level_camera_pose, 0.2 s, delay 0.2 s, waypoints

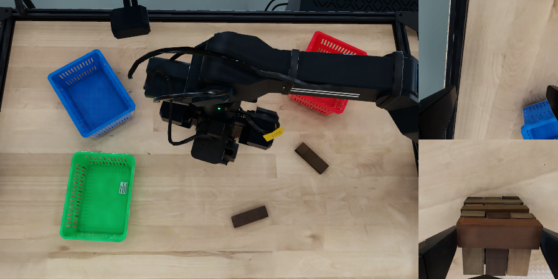R 32 626 207, 0 100 0, -96 0 28, 68. L -132 596 430, 2 100 1, 19 1 -98, 79. Camera 708, 3 96 29, 100 -3 0
R508657302500600500404500528068 L467649357502600501519501402079

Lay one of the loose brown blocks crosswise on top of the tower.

R508658302500600500404500528060 L467649358501600501519501402080
